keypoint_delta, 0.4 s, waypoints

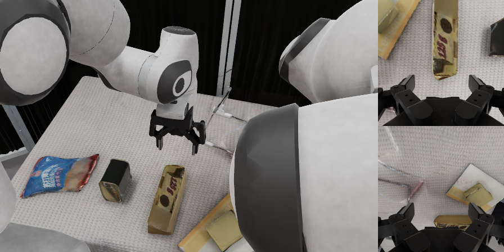R 236 618 505, -34 94 7, -21 0 -98, 85. L -31 692 573, -3 98 -17, -98 0 20, 85. Camera 819, 0 72 69, 100 0 0

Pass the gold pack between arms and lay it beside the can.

R500500500501500504499500496 L497497494504499499495499501
